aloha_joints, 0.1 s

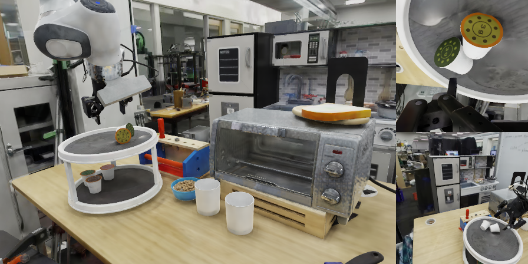R joints 29 0 -3 -143 74 164 -119, 494 231 264, 32 45 -83, -93 30 -20, 78. Camera -31 -427 433, 81 52 -28, 53 -85 -5
[0.501, 0.008, -0.045, -2.502, 1.286, 2.865, -2.082, 0.88]

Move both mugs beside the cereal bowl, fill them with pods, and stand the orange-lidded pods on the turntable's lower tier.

[0.410, -0.027, -0.142, -2.537, 1.572, 2.635, -2.316, 0.88]
